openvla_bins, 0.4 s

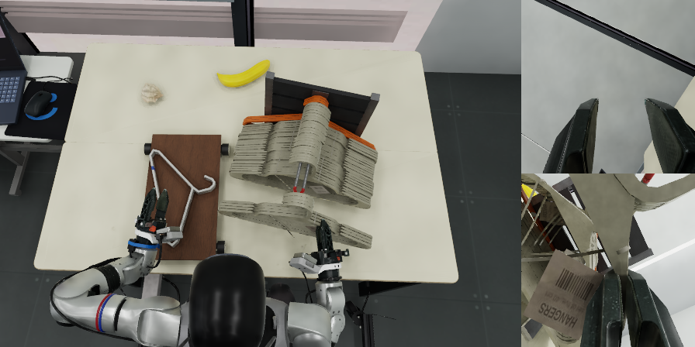R 145 119 915, -10 -97 22, 45 -24 -86, 4. L -241 47 924, 25 -97 1, 44 12 89, 35. Camera 1102, 0 -38 -93

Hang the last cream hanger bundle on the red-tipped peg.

133 111 139 128 128 128 0 128 128 128 128 128 128 112
